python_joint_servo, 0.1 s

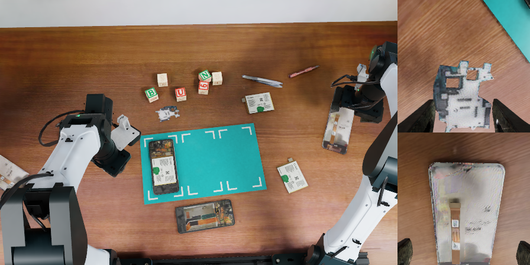R joints -22 127 101 -64 0 0, 400 -404 57, 0 0 -100, -36 -93 0, 84. L joints 0 96 58 -53 0 36, 272 250 59, -3 0 -100, -59 -81 2, 45. Camera 37 46 907, 35 -3 -94, -3 -100 1
right.servo_j([-0.381, 2.216, 1.771, -1.113, -0.002, -0.004])
right.gripper.move(0.084)
left.servo_j([-0.007, 1.669, 1.006, -0.921, -0.007, 0.633])
left.gripper.move(0.045)

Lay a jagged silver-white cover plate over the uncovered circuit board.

right.gripper.move(0.085)
left.servo_j([-0.116, 1.718, 1.097, -0.937, -0.009, 0.770])
left.gripper.move(0.039)
